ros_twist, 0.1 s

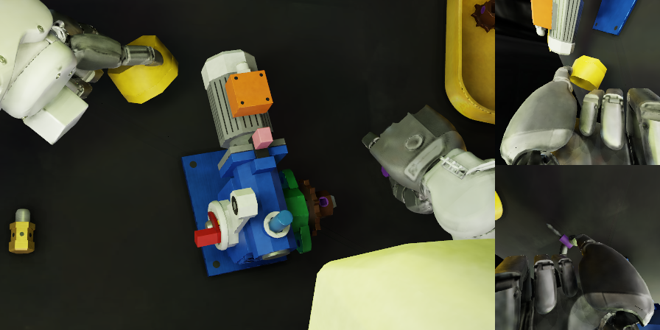R 408 -197 46, 13 -32 -94, -95 -30 -3, 11, tips -43 -88 194, -40 -105 194, -22 -77 100, -1 -79 92, 17 -86 81. L 504 129 97, -5 -87 -49, 37 44 -82, 62, tips -53 64 199, -54 139 200, -20 76 100, 0 78 94, 19 84 83. Camera 140 211 900, 29 -24 -93, -3 -97 24

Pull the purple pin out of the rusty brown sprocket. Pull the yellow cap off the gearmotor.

right_twist: {linear: {x: 0.010, y: -0.016, z: -0.083}, angular: {x: -0.13, y: -0.02, z: 0.01}}
right_gripper: {position: 0.000}
right_thumb: {thumb_x: 0.000, thumb_y: 0.000, thumb_z: 0.000}
right_index: {index_x: 0.000, index_y: 0.000, index_z: 0.000}
right_middle: {middle_x: 0.000, middle_y: 0.000, middle_z: 0.000}
right_ring: {ring_x: 0.000, ring_y: 0.000, ring_z: 0.000}
right_little: {little_x: 0.000, little_y: 0.000, little_z: 0.000}
left_twist: {linear: {x: 0.130, y: -0.091, z: -0.036}, angular: {x: 0.31, y: -0.87, z: -0.87}}
left_gripper: {position: 0.019}
left_thumb: {thumb_x: 0.000, thumb_y: 0.000, thumb_z: 0.000}
left_index: {index_x: 0.000, index_y: 0.000, index_z: 0.000}
left_middle: {middle_x: 0.000, middle_y: 0.000, middle_z: 0.000}
left_ring: {ring_x: 0.000, ring_y: 0.000, ring_z: 0.000}
left_little: {little_x: 0.000, little_y: 0.000, little_z: 0.000}
